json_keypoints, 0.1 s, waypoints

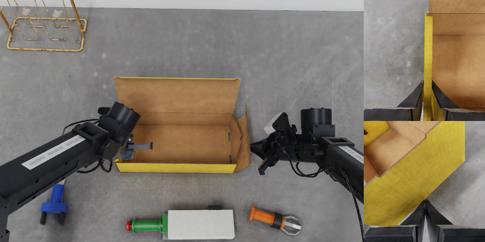R 336 -186 54, 31 65 -69, 73 -63 -26, 0. L 337 145 42, 37 1 -93, 0 -100 -2, 8. Camera 1 -3 853, 45 -1 -89, 1 -100 1
{"right": {"points": [299.0, -263.5, 137.2, 329.0, -179.3, 56.7, 343.7, -191.9, 51.4]}, "left": {"points": [293.1, 143.1, 153.7, 337.3, 130.6, 41.9, 337.3, 159.0, 42.4]}}

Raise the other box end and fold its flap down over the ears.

{"right": {"points": [296.6, -232.0, 156.2, 337.0, -157.6, 70.6, 347.5, -173.3, 64.2]}, "left": {"points": [292.5, 142.8, 153.8, 336.6, 134.4, 42.1, 336.6, 154.4, 42.3]}}
